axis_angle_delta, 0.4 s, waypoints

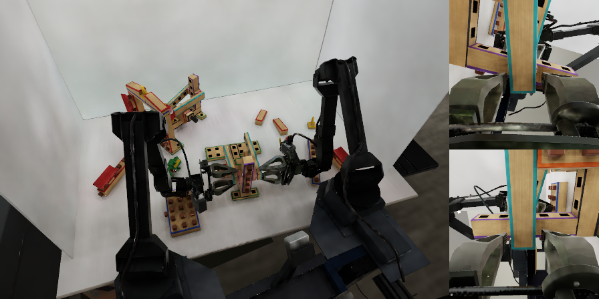R 194 -105 127, 20 98 2, -2 3 -100, 43. L 212 -12 129, -21 -98 -1, 25 -6 97, 43. Camera -220 190 828, 60 -24 -76, -38 -92 -1

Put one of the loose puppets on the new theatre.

right position: -0.4 -3.1 0.0; rotation: -0.51 -0.74 -0.44 0.9; gripper: 4.4
left position: 1.3 4.1 0.4; rotation: 0.52 -0.27 0.81 1.5; gripper: 4.4
